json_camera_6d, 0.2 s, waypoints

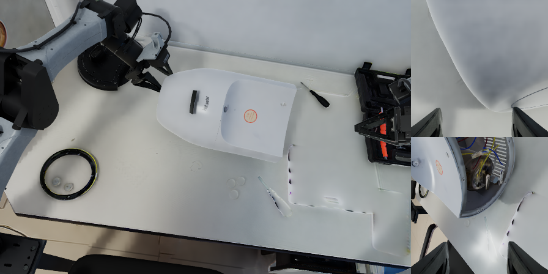R 345 -17 626, -81 4 58, 58 12 80, 48. L -112 -154 784, 69 53 50, -34 84 -43, 57. Camera 720, 11 -46 -88
{"right": {"position": [0.345, -0.017, 0.626], "rotation": [0.040, -0.993, 0.115, 0.584, 0.117, 0.804], "gripper": 0.048}, "left": {"position": [-0.112, -0.154, 0.784], "rotation": [0.643, -0.126, -0.755, -0.338, 0.838, -0.428], "gripper": 0.057}}

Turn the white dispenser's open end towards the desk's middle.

{"right": {"position": [0.304, -0.023, 0.639], "rotation": [0.015, -0.996, 0.085, 0.358, 0.085, 0.930], "gripper": 0.048}, "left": {"position": [-0.100, -0.134, 0.786], "rotation": [0.609, -0.179, -0.773, -0.373, 0.795, -0.478], "gripper": 0.056}}
